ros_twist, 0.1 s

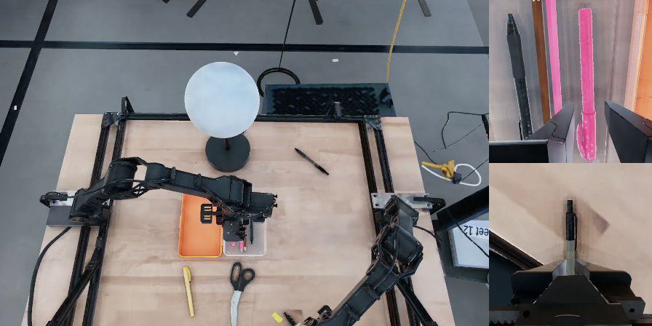R -326 -164 13, -1 1 -100, 61 -79 -2, 10. L -14 28 47, 1 0 -100, -1 100 0, 22. Camera -295 6 1051, 42 -1 -91, 1 -100 1

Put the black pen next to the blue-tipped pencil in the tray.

right_twist: {linear: {x: -0.006, y: 0.003, z: 0.011}, angular: {x: 0.01, y: 0.03, z: 0.01}}
right_gripper: {position: 0.000}
left_twist: {linear: {x: -0.102, y: 0.058, z: 0.071}, angular: {x: -0.02, y: 0.02, z: 0.06}}
left_gripper: {position: 0.039}
